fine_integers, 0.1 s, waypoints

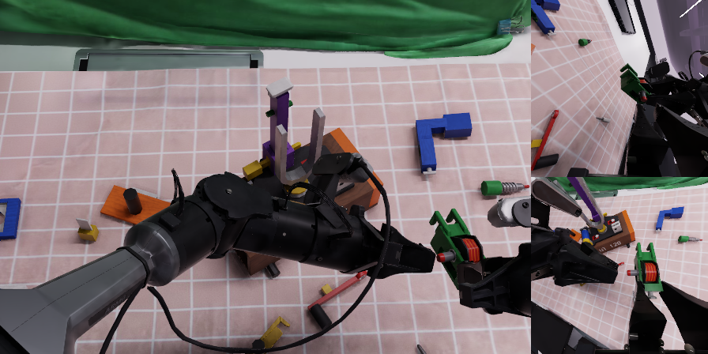R 280 -205 177, 48 36 -80, 28 -93 -25, 32. L 293 -135 184, 1 -92 -39, -47 -35 81, 20. Camera -1 14 861, 49 1 -87, 3 -100 0
27989,-20528,17663,-26898,-2942,-7716,3185,29278,-13529,18374,19298,-4764,3229,1984

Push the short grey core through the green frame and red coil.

28661,-21056,17676,-27140,-2230,-7633,0,30112,-14143,18171,19199,-4673,3347,1878
